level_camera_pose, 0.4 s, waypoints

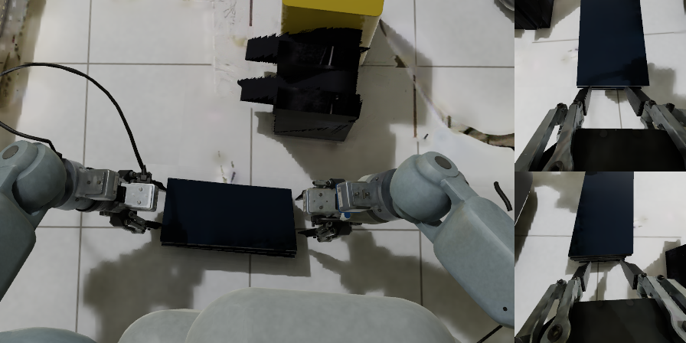R 75 1377 150, -55 84 -4, -7 0 100, 56. L -160 1377 163, 55 84 -5, -8 -1 -100, 56. Camera 1434, 0 99 16, 100 0 0
R519844288445584496493500600056 L460844291555584495492499400056

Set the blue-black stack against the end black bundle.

R529843291443582498496500600056 L476843297557582493488500401056
